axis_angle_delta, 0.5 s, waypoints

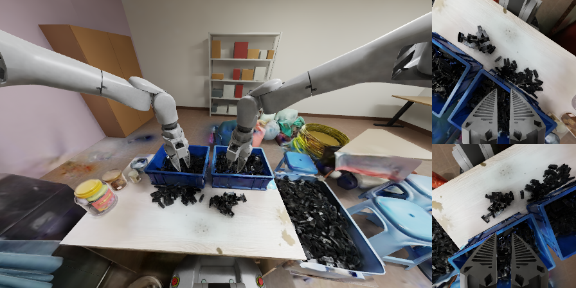R 480 -77 185, 10 4 -99, 53 85 9, 39. L 485 185 182, 6 -5 -100, -52 85 -7, 34. Base. Camera 51 24 643, 81 -1 -59, 0 -100 1

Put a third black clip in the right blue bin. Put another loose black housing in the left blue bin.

right position: -6.1 0.5 -4.3; rotation: -0.08 0.02 1.00 32.4; gripper: 2.7
left position: -3.0 -3.5 -1.9; rotation: 0.14 0.03 -0.99 13.8; gripper: 2.6
base: 0.0 0.0 0.0
